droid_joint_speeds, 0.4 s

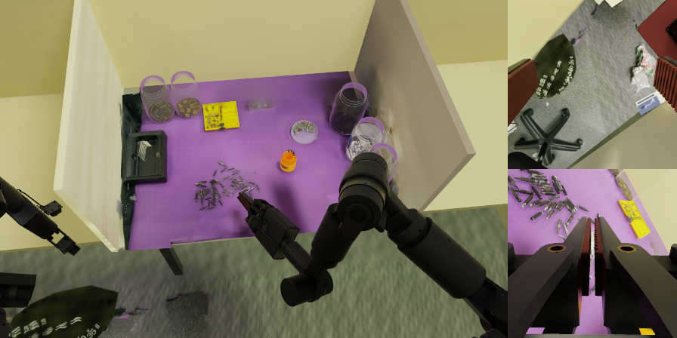R joints -144 -105 145 -111 41 81 105, 495 1 90, 81 42 -40, 57 -45 69, 3. L joints 43 63 -94 -113 -65 142 -17, 379 452 187, 2 -4 -100, -69 -72 2, 86. Camera -13 23 1155, 49 -5 -87, -10 -100 0

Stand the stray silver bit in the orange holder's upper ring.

[-0.02, 0.02, 0.02, 0.00, 0.00, 0.02, -0.47, 1.00, 0.00, 0.00, 0.00, 0.00, 0.00, 0.00, 0.00, 0.00]
